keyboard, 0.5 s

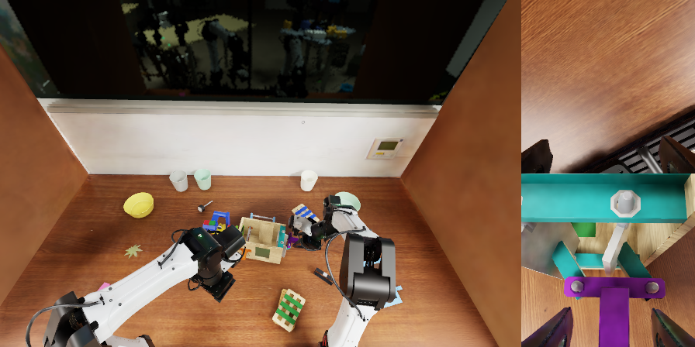R 156 801 421, -60 79 10, 17 0 99, 45. L -114 723 228, -1 100 -2, 83 -1 -56, 64. Camera 886, 2 73 69, 100 -3 0

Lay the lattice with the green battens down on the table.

R> d23 r28 s24 k1 e10 l1
